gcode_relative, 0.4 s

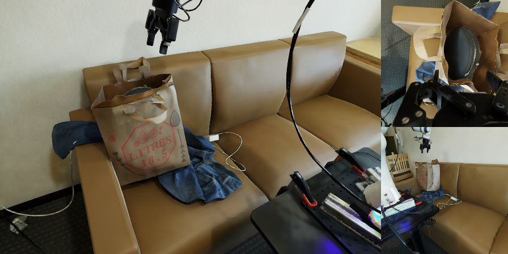R 645 391 537, -10 31 -94, 99 9 -8, 82. Camera 32 617 802, 64 -39 -67, -47 -88 6

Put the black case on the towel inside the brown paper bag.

G91 G1 X0.0 Y-0.7 Z0.3
